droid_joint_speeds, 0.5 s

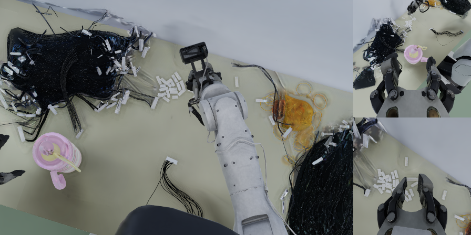R joints -46 -96 55 -52 -76 -3 45, 576 59 43, 55 39 -74, 58 -82 0, 28. L joints 173 -55 -159 -127 41 -57 1, 197 384 279, 59 -58 -56, -70 -71 0, 69. Camera 189 5 1282, 19 6 -98, 29 -96 0

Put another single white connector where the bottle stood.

[0.28, -0.44, 0.02, 0.95, -0.04, 0.20, -0.74, 1.00, 0.00, 0.00, 0.00, 0.00, 0.00, 0.00, 0.00, 0.42]
